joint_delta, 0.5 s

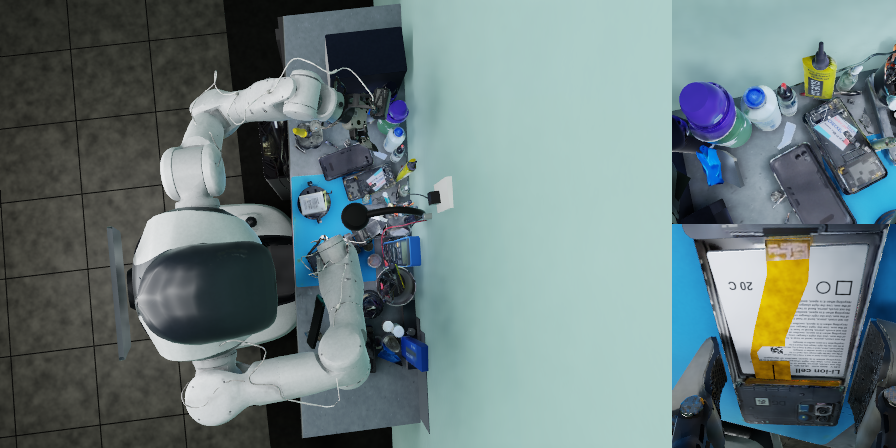R joints 14 -95 -47 -91 70 40 18, 297 29 24, 0 4 -100, 38 -92 -4, 72. L joints 81 -50 -112 -126 35 -4 -75, 456 344 338, 80 -22 -56, -28 -96 -3, 120. Camera 276 14 1510, 3 8 -100, 99 -12 2

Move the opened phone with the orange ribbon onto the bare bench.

R575518519431543510493486
